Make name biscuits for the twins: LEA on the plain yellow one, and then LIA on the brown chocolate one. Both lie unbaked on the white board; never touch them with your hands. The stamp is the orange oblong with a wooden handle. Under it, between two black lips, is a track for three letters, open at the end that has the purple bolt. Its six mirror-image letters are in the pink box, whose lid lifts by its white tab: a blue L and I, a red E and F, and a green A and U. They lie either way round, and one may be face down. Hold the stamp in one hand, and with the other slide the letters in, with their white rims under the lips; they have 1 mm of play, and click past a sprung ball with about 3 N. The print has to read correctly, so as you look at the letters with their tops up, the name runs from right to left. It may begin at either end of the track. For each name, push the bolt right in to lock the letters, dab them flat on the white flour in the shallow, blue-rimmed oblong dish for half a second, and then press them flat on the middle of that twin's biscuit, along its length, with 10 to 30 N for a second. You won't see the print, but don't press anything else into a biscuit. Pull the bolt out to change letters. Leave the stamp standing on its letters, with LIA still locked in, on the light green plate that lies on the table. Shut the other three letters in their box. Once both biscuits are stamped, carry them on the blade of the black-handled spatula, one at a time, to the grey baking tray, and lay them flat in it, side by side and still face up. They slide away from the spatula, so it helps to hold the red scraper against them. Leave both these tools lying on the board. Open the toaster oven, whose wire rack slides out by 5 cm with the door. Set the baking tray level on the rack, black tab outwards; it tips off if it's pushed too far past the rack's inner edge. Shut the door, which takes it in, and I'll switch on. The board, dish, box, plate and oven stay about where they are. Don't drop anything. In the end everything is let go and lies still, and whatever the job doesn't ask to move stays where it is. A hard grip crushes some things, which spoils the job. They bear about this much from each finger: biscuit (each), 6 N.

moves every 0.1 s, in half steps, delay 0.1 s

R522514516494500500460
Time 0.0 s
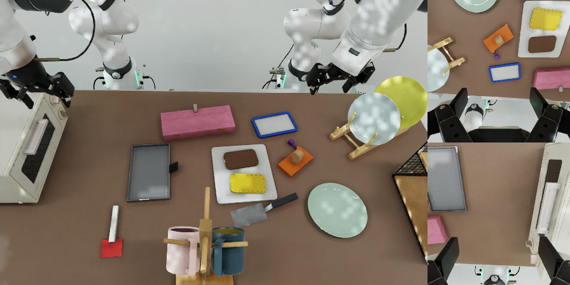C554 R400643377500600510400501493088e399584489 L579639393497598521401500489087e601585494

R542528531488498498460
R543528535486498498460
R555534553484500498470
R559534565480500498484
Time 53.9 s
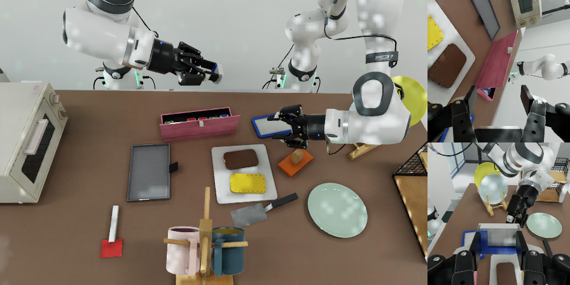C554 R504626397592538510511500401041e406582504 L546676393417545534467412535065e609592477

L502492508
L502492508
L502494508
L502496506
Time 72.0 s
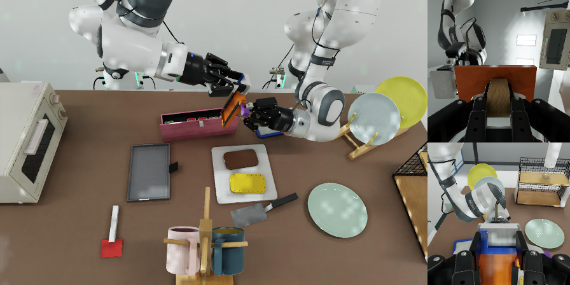C554 R522631394592537510511500401041e409584493 L520656394408462490462593496025e605592476

R494500506
R494502506
R494502506
R494502506
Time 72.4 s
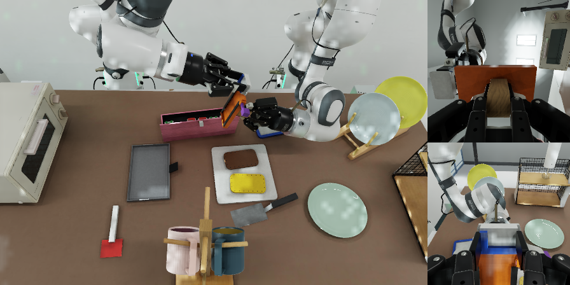C554 R522631393592537510511500401041e409584493 L520656394408462490462593496025e605592476

R494502506
R494502506
R494502506
R494502506
R496502506
R496504506
R496504506
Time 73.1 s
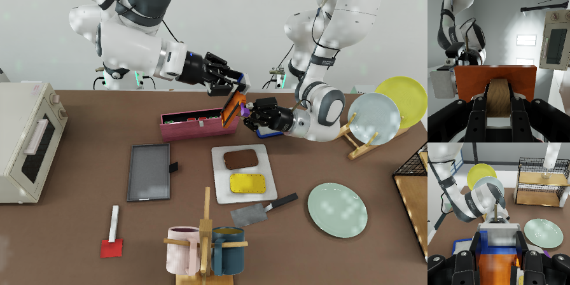C554 R521630394592537510511499401041e409584494 L520656394408462490462593496025e605592476

R498502504
hold
hold
hold
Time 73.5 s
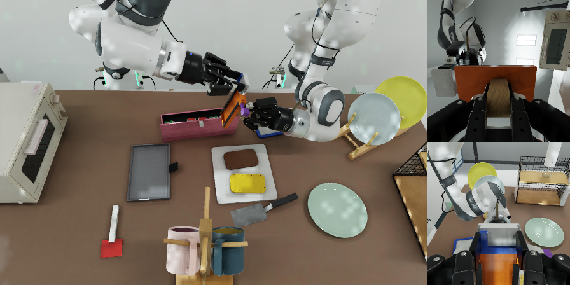C554 R521631394592538510511500401041e409584494 L520656394408462490462593496025e605592476

hold
R498508500
R498516500500502498490
R498522502
R498518500500504498490
R500516498
R500514496
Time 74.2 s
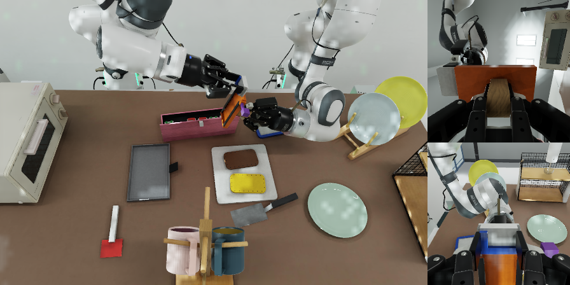C554 R520634395592539511511502401041e409584494 L520656394408462490462593496025e605592476

R500510494496504496490
R506508494494504496490
R510506496494502496490
R510504496494502496490
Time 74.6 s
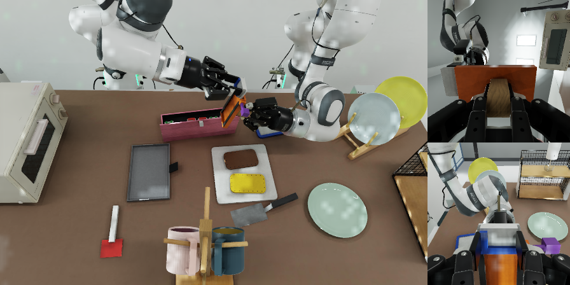C554 R520636395591539510510502401041e409584494 L520657394408462490462593496025e605593476

R512504496494502496490
R510502496494502496490
R510502496494502496490
R510502496494502496490
R510502496494502496490
R510502496496502494490
R508500498
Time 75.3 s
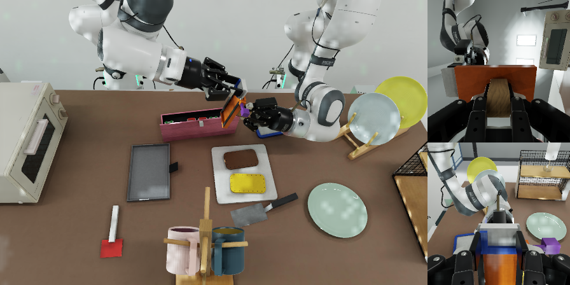C554 R521636395592539509510500400041e409584494 L520657394408462490462593496025e605593476

R506498498
R506498498
R504498500
R506502500
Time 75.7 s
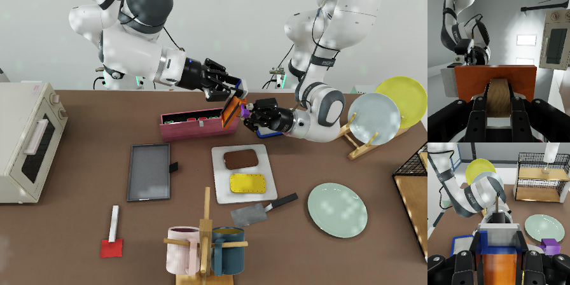C554 R521636394592538508509499400041e409584494 L520657393408462490462593496025e605593475

R506506500
R502512500
R500516500 L496500502
R498520500 L496498504
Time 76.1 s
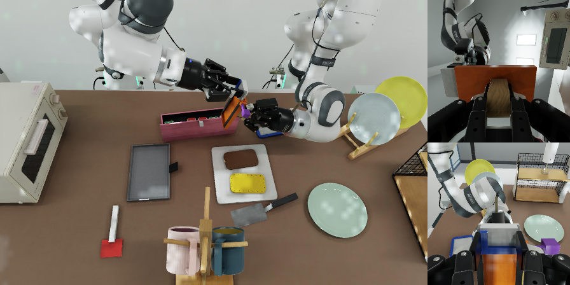C554 R521636394593537508509499400041e409584494 L520657393408462490462593496025e605593475

R494524500 L496498504
R490530500 L496496502
R486534500 L496496502
R484536500 L498496502
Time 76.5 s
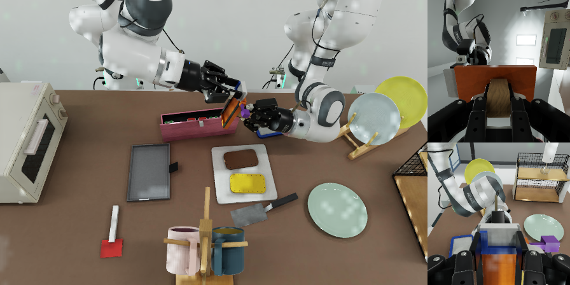C554 R520638394593537508509499400041e409584494 L520657393408462490462593496025e605593475

R484536500
R484534500 L500496500
R484536500 L500496500
R482540500 L500494500
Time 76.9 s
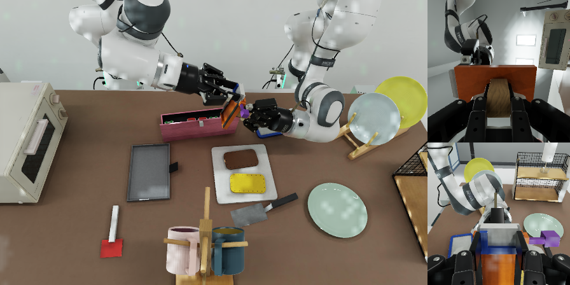C554 R519640394593536507508499400041e409584494 L520657394408462490463593496025e605593475

R480544500 L500494500
R478550500 L500494500
R478548500502498506490 L502492500
R482542498 L502494500
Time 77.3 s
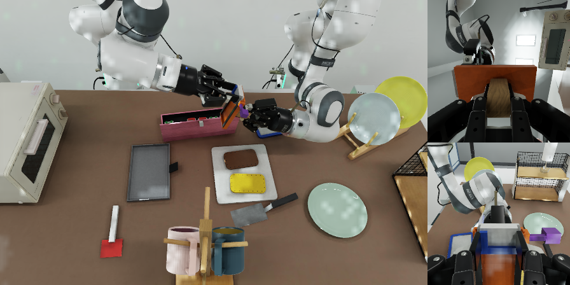C554 R518643394593536507508499400041e409584494 L519657394408462491462593496025e605593475

R490526498
R494518498 L504502500
R496516498 L504502500
R496516498 L504502500
R496516498 L504502500
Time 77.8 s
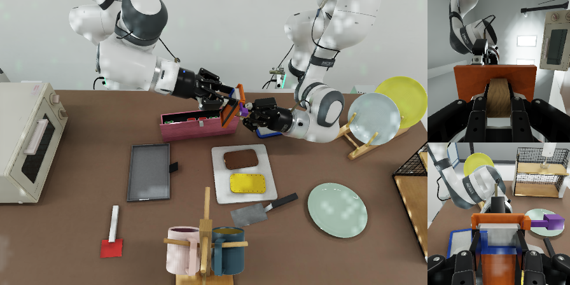C554 R517645394593537507508499400041e408584494 L519656394408462491462592495025e605593475

R496512498 L504502500
R498508498 L504502500
hold
hold
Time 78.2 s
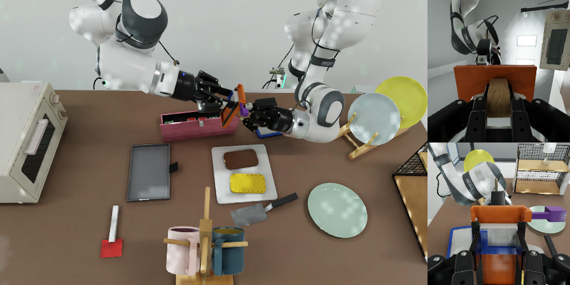C554 R516647394592538508508499400041e408584493 L519656393408462491462592495025e605593475

R502494500
R502492500
R504492500
R504492500
R504492500
R502492500
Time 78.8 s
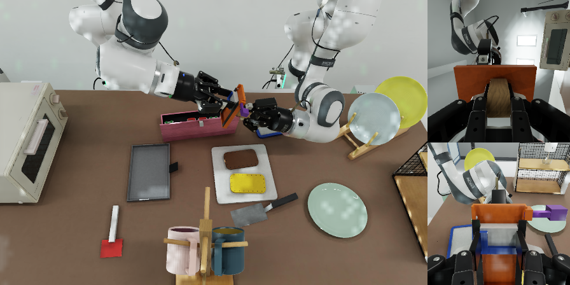C554 R516647394592538508509499400041e408584493 L520657394408462491462592496025e605593475

R502494498
hold
hold
hold
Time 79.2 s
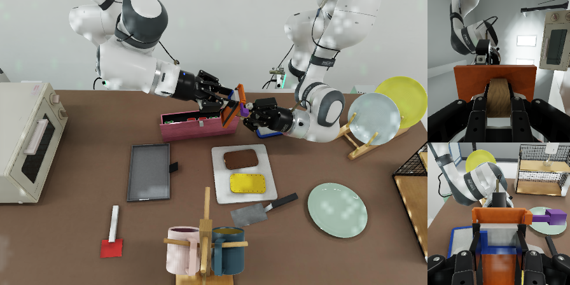C554 R517646394592538509510499400041e408584493 L520657394408462491462592496025e605593475

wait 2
R490518500
R484536500
R476552500
R470564502
R468566501
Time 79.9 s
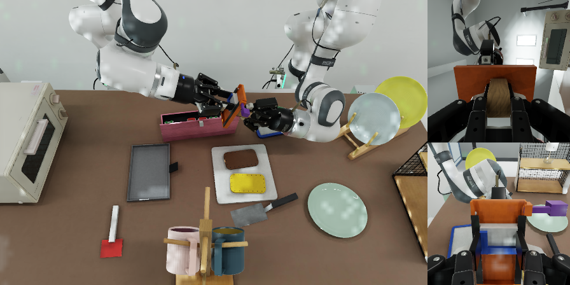C554 R516650394592538509510500400041e408584491 L520657394408462490462593496025e605593475

R470560504
R476548504
R482530504
R486522506496502494490
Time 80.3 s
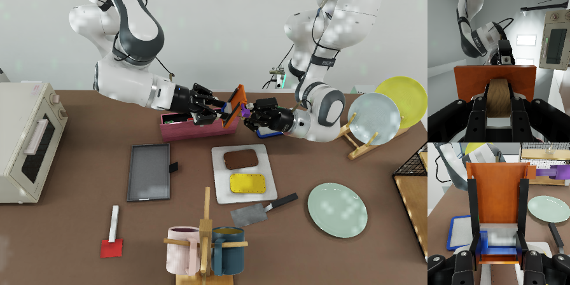C554 R512658393591539510510501401041e408585489 L520657394408462490462593496025e605593476

R486518506496502494490
R486520506498502496490
R484522506
R486522506
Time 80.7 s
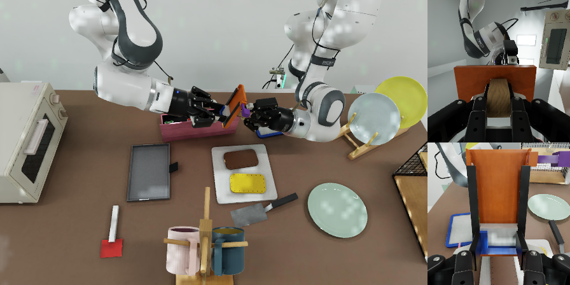C554 R511661393592539510511501401041e408585488 L520657394408462490462593496025e605593476

R486522506
R486520506
R486518506
R486518506
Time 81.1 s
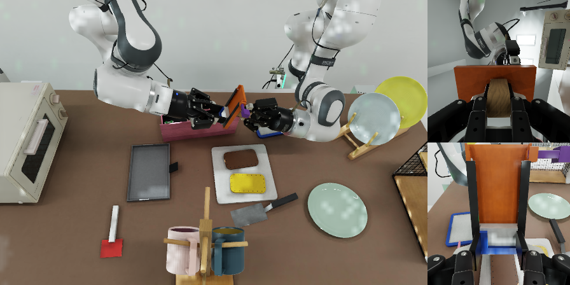C554 R511662393592538510511501401041e408586487 L520657394408463490463593496025e605593476

R486516506
R488516506
R488516506 L498496500
R488514506 L500494500
